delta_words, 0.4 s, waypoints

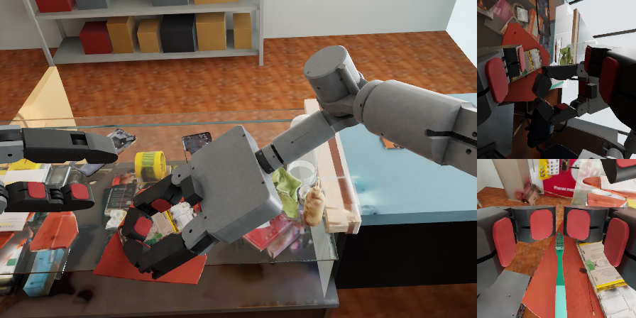R -217 610 397, -84 50 -21, -24 0 97, 2. L -269 516 487, 75 51 42, 55 -83 4, 106. Camera 676, -2 71 71, 100 3 0

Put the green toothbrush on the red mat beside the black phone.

R left 3 down 10 ccw 1 close 2 L right 0
